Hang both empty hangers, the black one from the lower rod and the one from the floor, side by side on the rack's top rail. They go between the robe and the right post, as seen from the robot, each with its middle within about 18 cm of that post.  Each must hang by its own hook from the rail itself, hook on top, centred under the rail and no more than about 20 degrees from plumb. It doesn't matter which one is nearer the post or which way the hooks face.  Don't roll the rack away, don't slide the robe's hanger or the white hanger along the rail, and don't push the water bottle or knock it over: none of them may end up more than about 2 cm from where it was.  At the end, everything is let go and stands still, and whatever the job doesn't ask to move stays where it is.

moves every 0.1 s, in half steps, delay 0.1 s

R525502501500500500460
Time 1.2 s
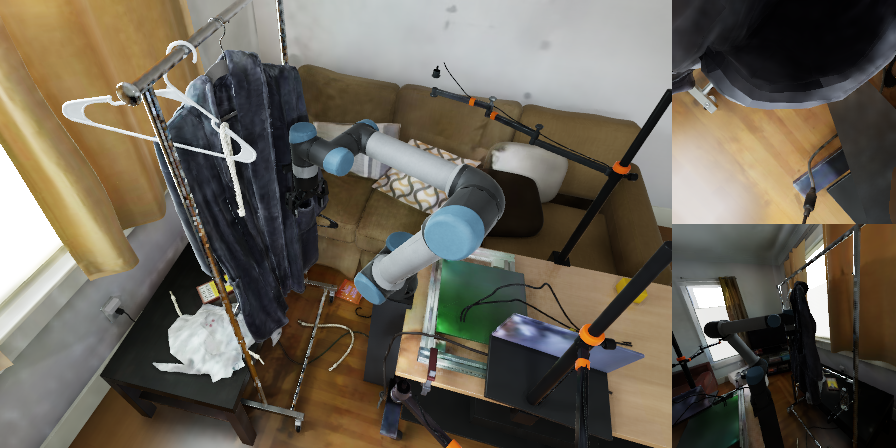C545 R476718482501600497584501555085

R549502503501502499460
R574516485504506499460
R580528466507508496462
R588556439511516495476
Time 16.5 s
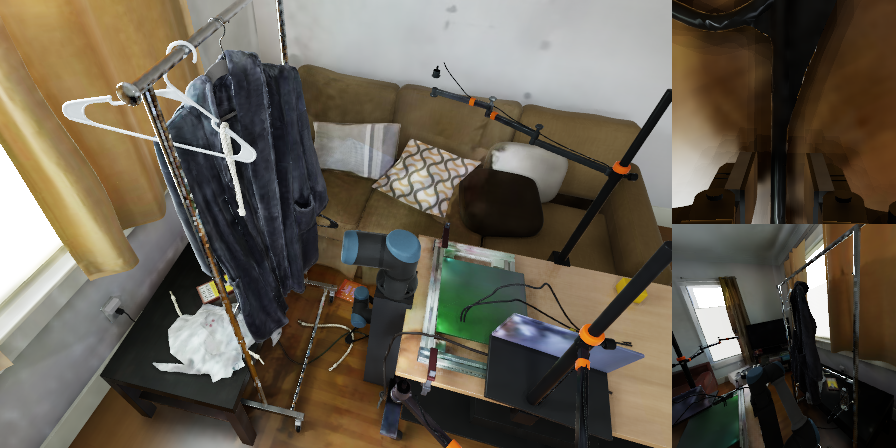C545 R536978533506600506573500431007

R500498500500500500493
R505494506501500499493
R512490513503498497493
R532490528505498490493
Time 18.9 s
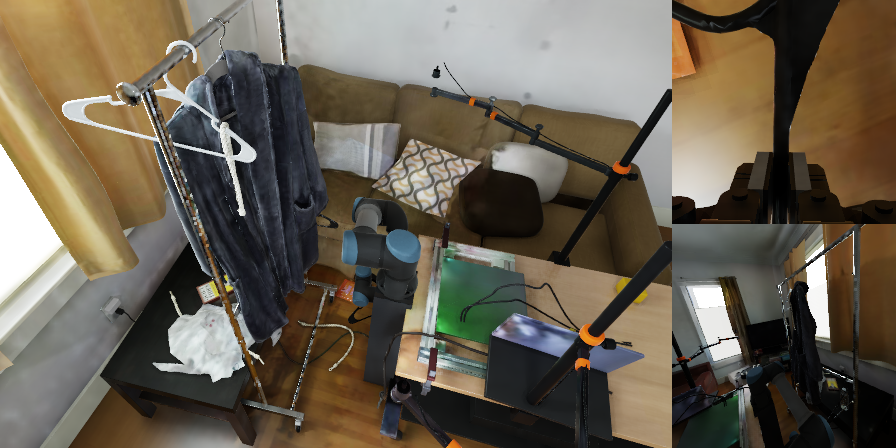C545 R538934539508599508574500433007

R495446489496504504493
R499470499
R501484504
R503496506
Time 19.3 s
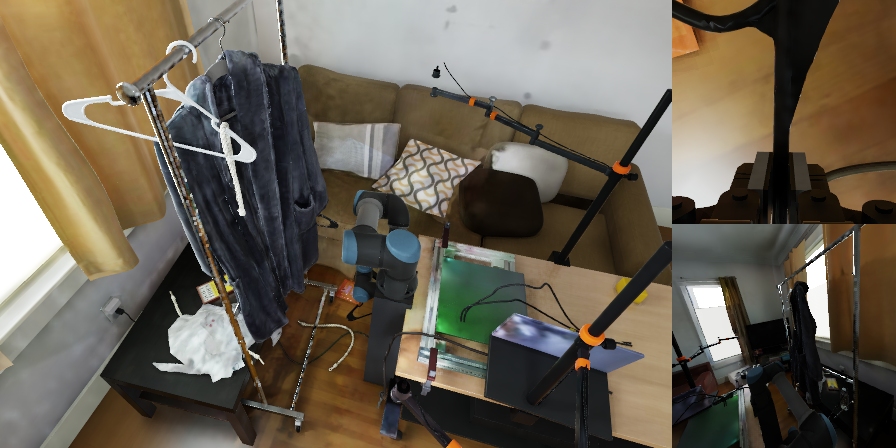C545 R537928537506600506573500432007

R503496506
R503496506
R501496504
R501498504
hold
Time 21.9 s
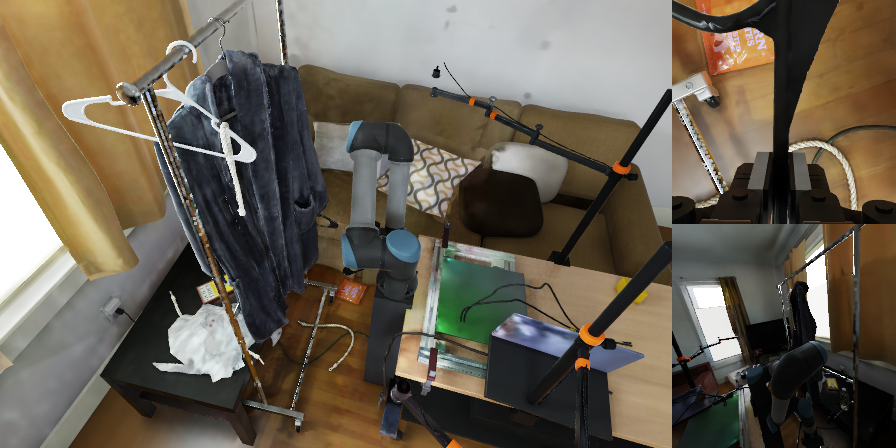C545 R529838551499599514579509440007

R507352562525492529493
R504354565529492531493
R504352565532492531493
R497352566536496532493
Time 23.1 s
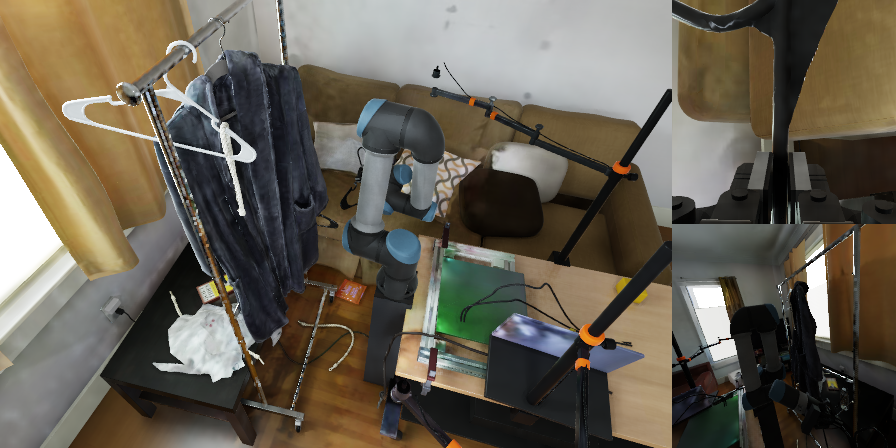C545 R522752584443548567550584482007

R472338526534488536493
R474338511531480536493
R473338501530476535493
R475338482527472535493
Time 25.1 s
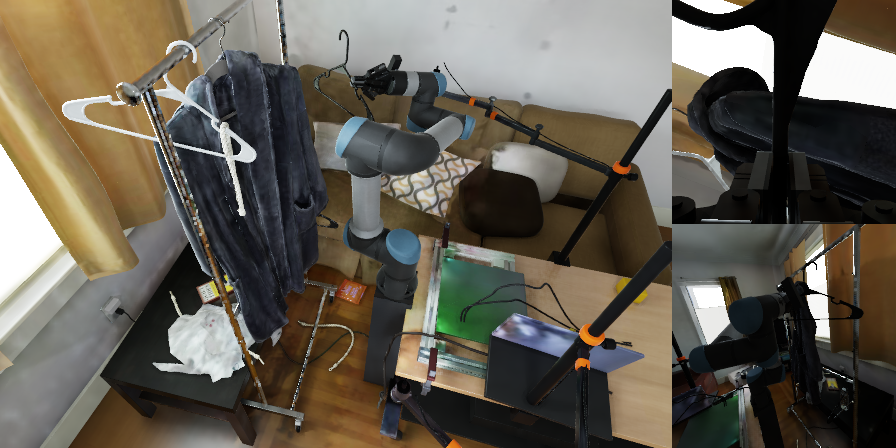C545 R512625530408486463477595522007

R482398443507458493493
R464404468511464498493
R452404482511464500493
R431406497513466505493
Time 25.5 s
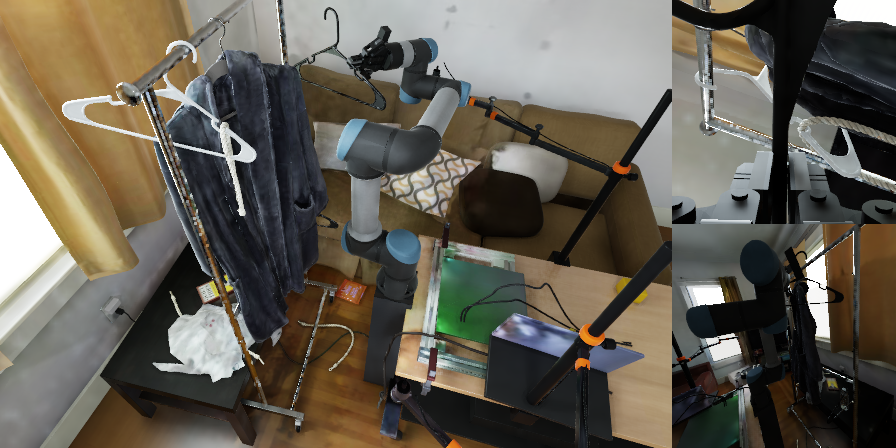C545 R506607521420491441474594522007

R419408505514468506493
R419424510513474507493
R426436512511478506493
R443458510508484506493
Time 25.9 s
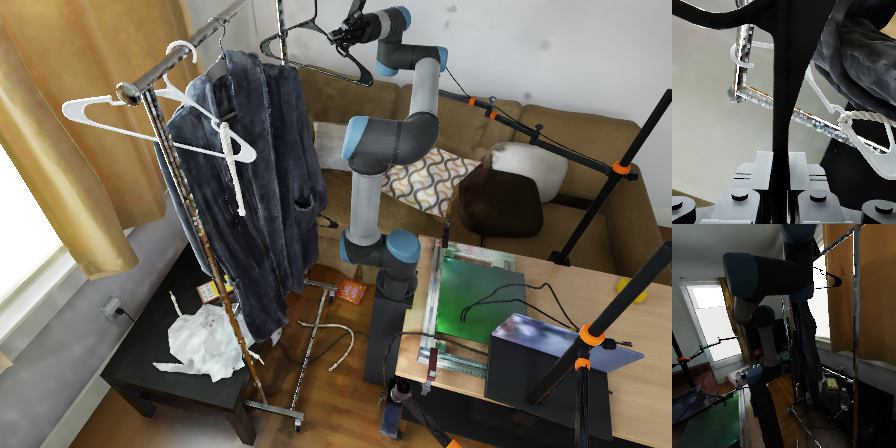C545 R493592522432494427467591524007

R455468507505486506493
R477486508503494503493
R490494507
R500500506
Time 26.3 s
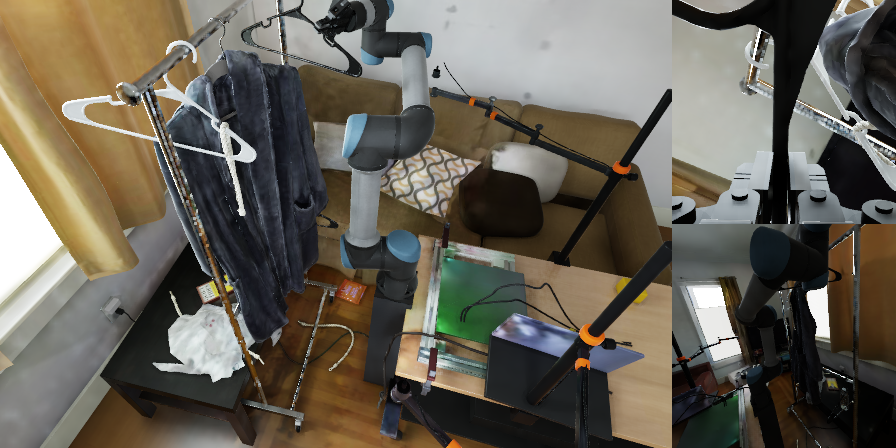C545 R487588522436495424463590525007

R498500504
R498500504
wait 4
R480498514
R461496526499500501493
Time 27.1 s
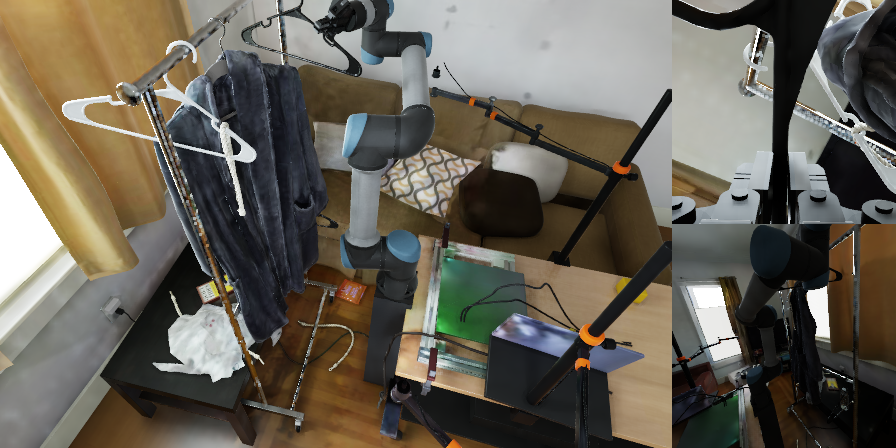C545 R486588523436495424463590525007

R439496541497500503493
R431498546496500504493
R426502547
R428506546497500503493
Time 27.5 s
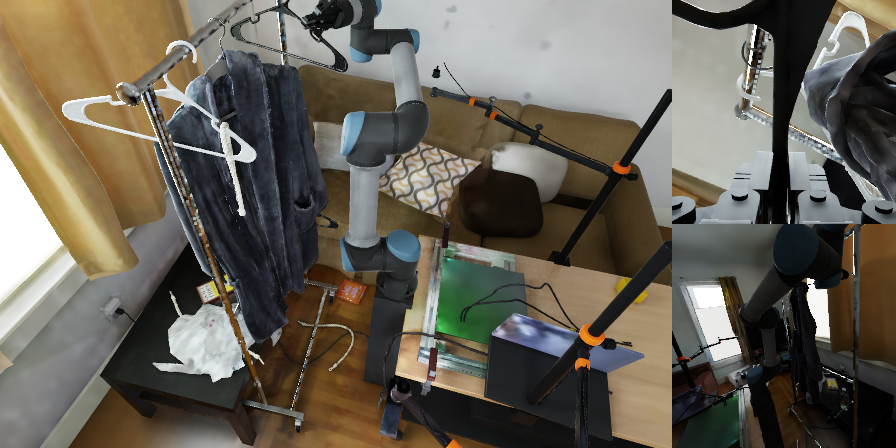C545 R474587531436492424462590523007

R439522538
R450534531
R467550517
R478556512
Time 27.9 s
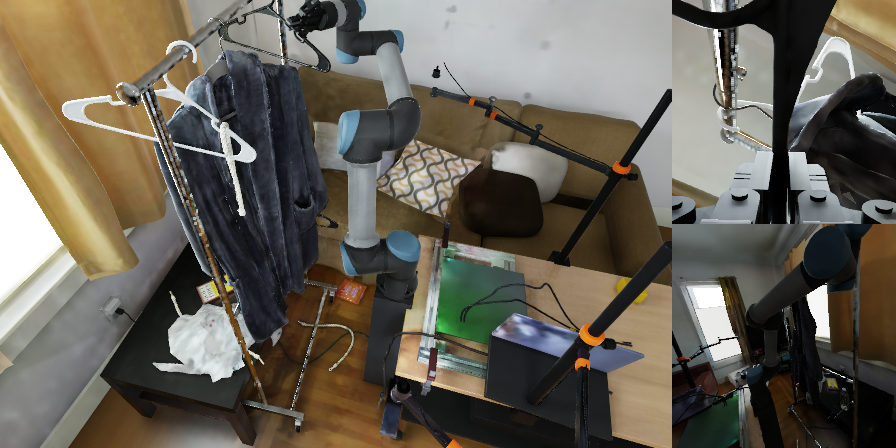C545 R465592537436491424461589522007

R491550505
R497538503
R500520500
R500508497
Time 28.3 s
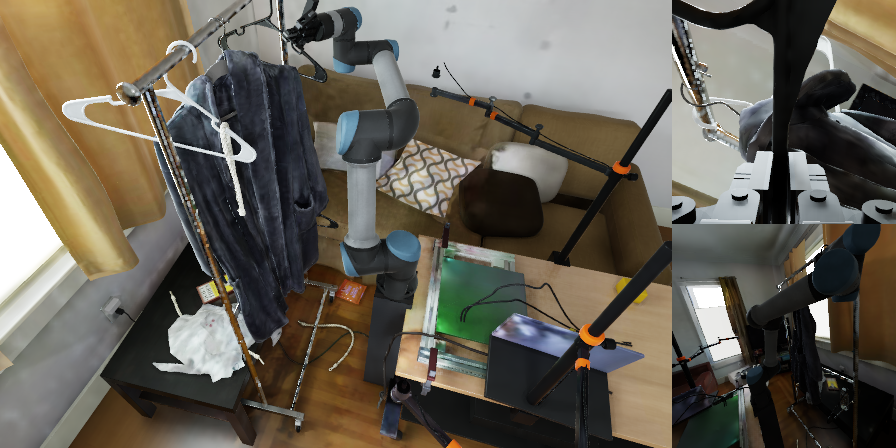C545 R464600538436491424461590522007

hold
hold
hold
hold
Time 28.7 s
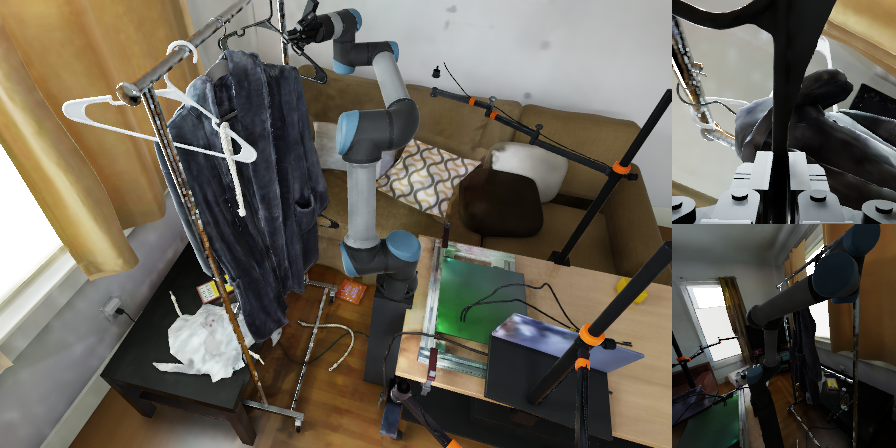C545 R464600537436491424461589522007

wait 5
R500500500500500500523
R500500500500500500523
R510502513500500500523
R521504525500500500512
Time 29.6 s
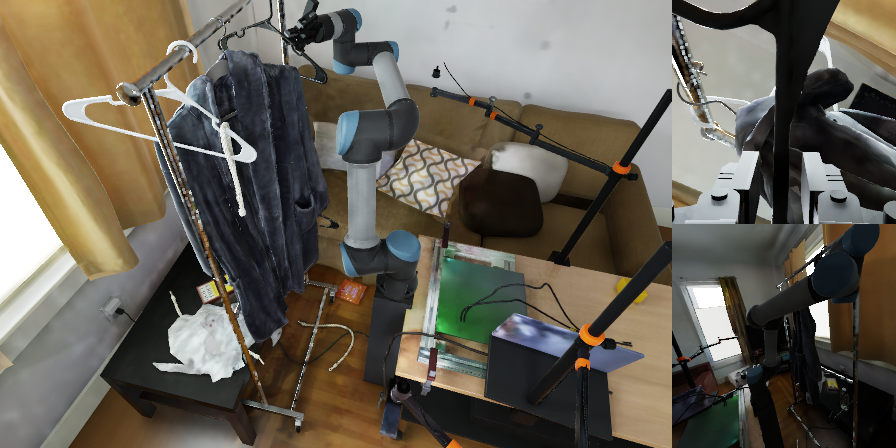C545 R464600537436491424461589522029

R533508541
R537510548
R535532555500498497500
R530554555500498494500
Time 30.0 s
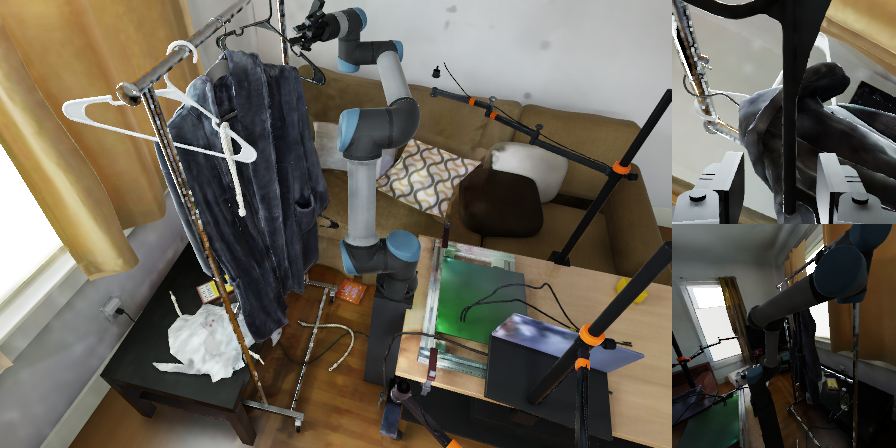C545 R470602544436491423461589522030

R524594554500496492500
R520618553500496489500
R515642554502494487500
R513648551502496487500
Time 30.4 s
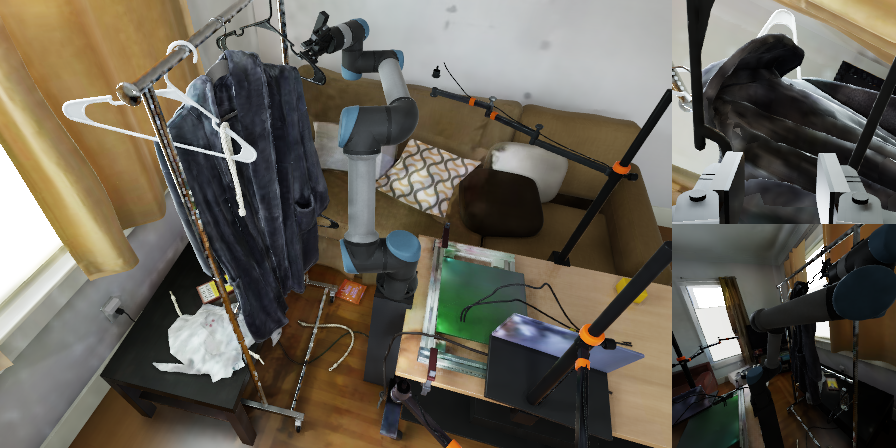C545 R473621553438496421466591523030

R513654548500496489500
R514654547499496487500
R514656547499496487500
R516656546499496487500
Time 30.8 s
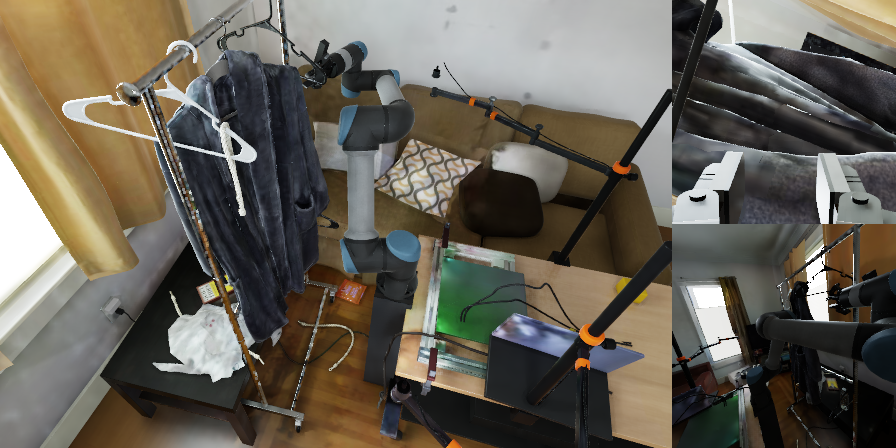C545 R475648560441502419472593523030

R514656541498498489500
R516656540498496489500
R513656537498498489500
R515658536499498490500
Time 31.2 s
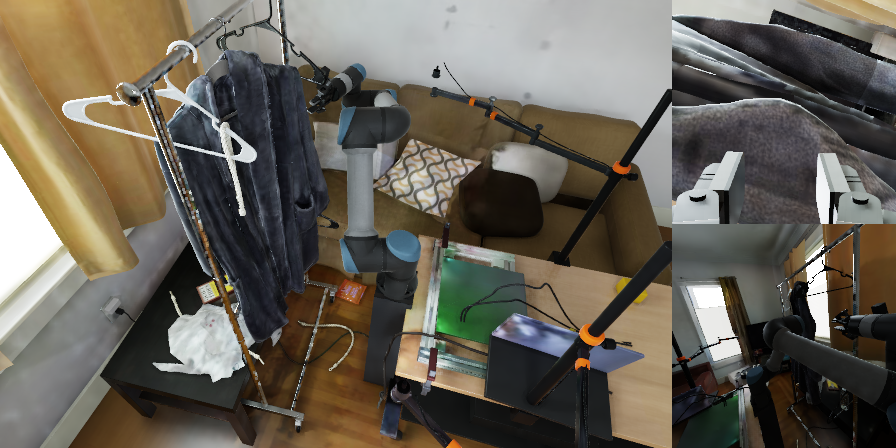C545 R478675566443506418478595522030

R515658533499500490500
R516658532499498490500
R516658529498498489500
R515658527498500489500
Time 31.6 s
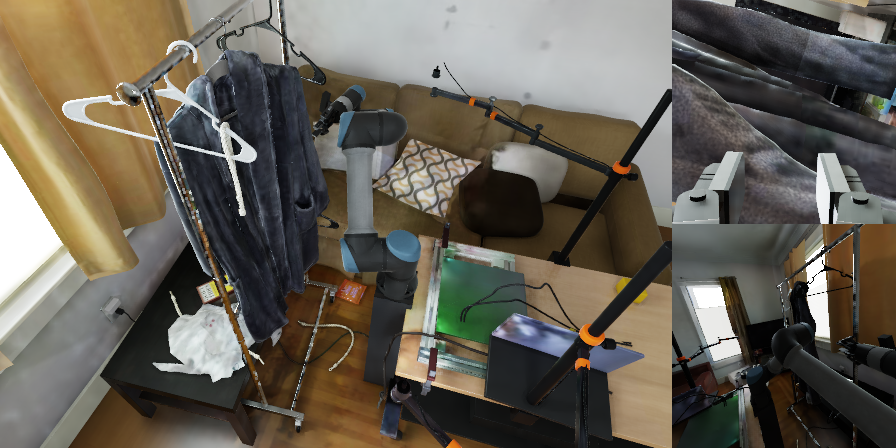C545 R480707571445510417484596522030

R516658526496500490500
R516658523496502490500
R518658522497500491500
R516660520499502490500
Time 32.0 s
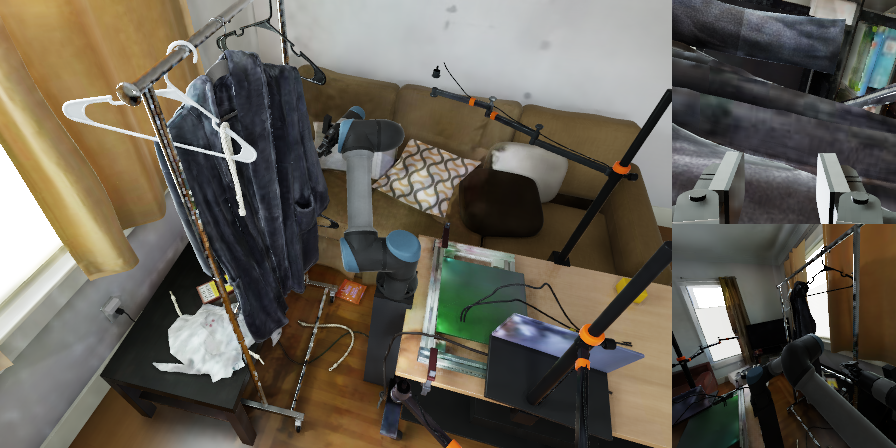C545 R483734575445513417490597521030

R518660519499502490500
R518660516498502489500
R521660513499502490500
R519660512497502491500
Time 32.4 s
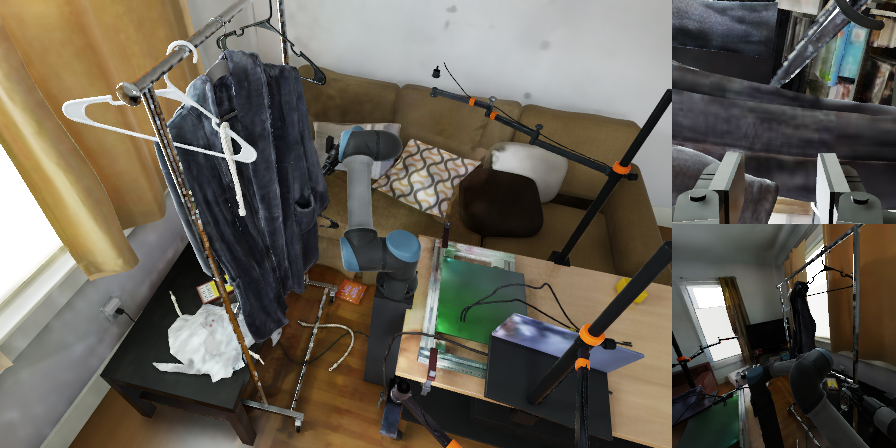C545 R485759577446515417496598521030

R520660509497504491500
R520660506496504490500
R521658505499506490500
R521658502499506490500
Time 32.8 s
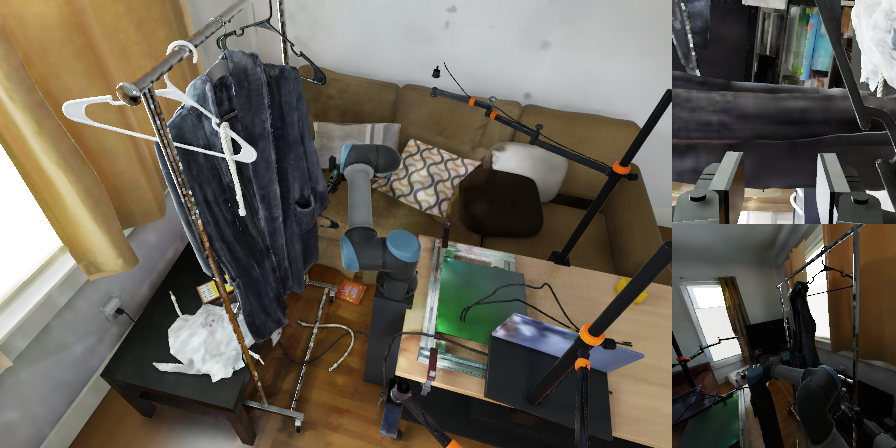C545 R488787578445518418502598520030

R518640499500506492500
R517626498497504491500
R514592498497504494500
R511572498
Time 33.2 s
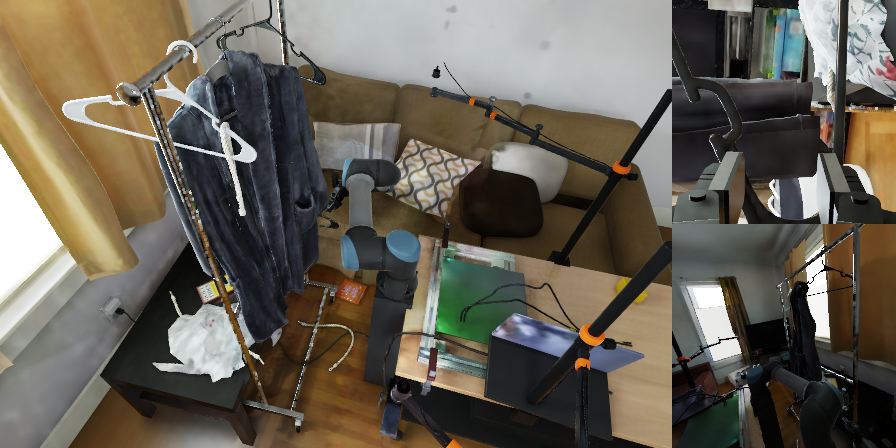C545 R491809578444520420507598520030

R507538499
R503520500
R503506500
R503506500
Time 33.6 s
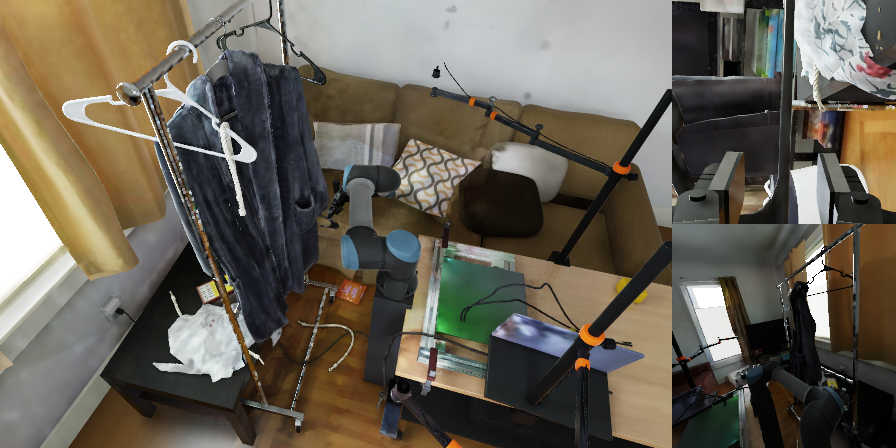C545 R492813577443520420507598520030

R503506500
R503506500
R501504499
hold
hold
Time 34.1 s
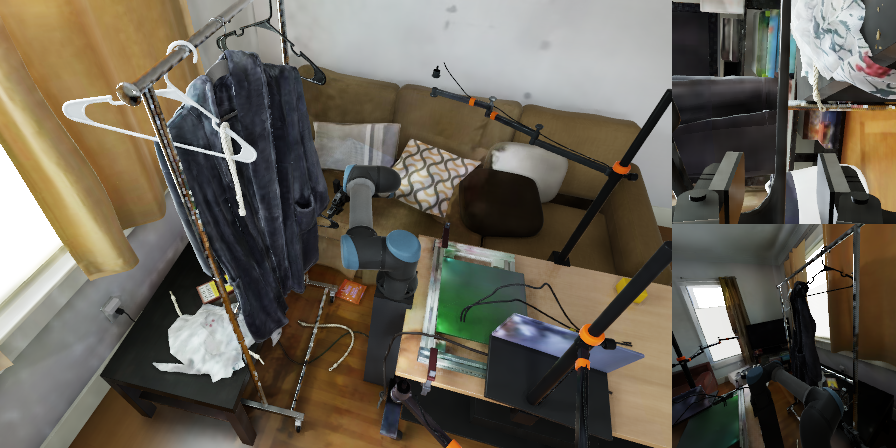C545 R492814577443520420507598519030

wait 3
R484506480
R467510459501502499500
R448514436
R441514429
R448510436500502500500
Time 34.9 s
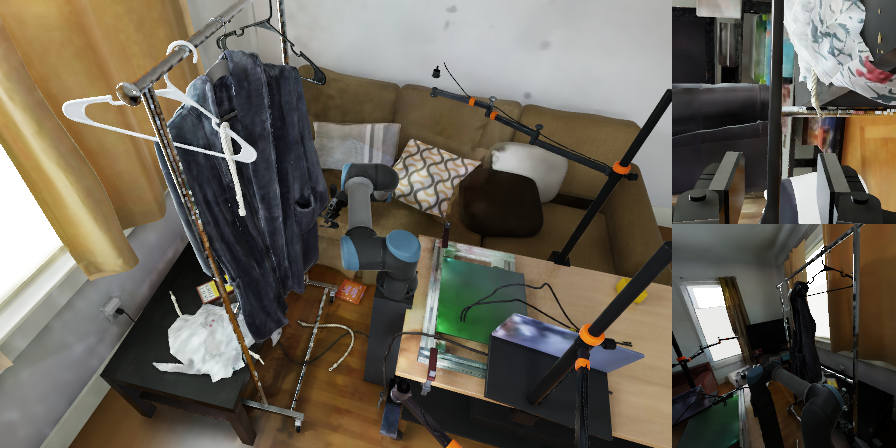C545 R483817566442520421508598519030

R459506451
R478498477
R489496491
R497492503
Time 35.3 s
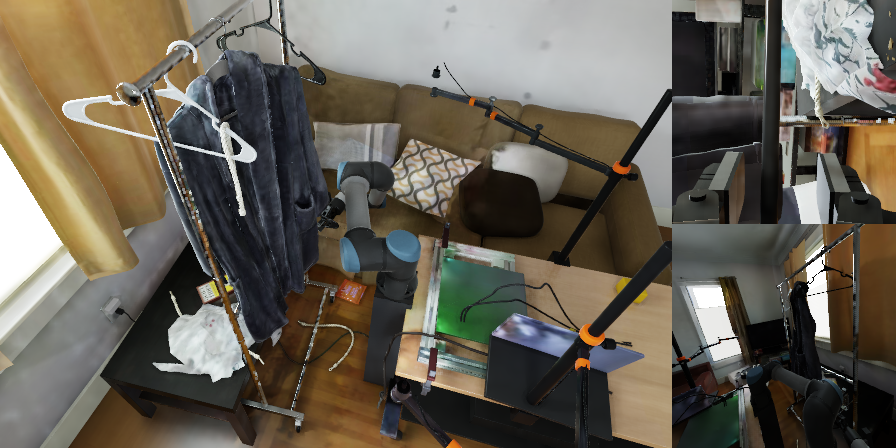C545 R480819561442520421508598518030

R497492503
R499494501
hold
hold
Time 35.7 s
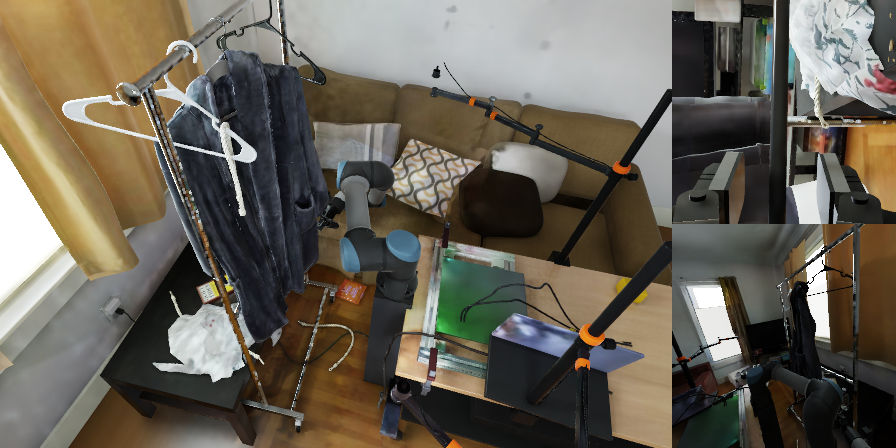C545 R479818561442520421508598519030

hold
hold
R500500500500500500470
R500500500500500500470
R500500500499500499473
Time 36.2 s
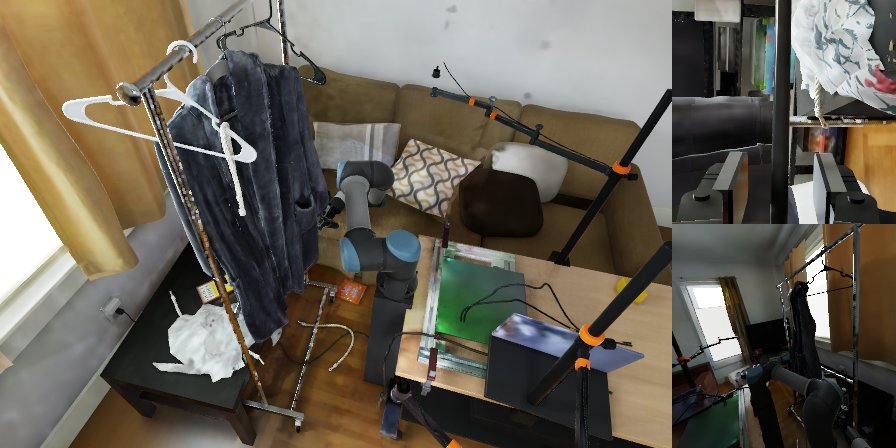C545 R479818561442520421508598519013

R500500500500500500487
R500500500500500500494
R500500500500500500494
R500480500499500499494
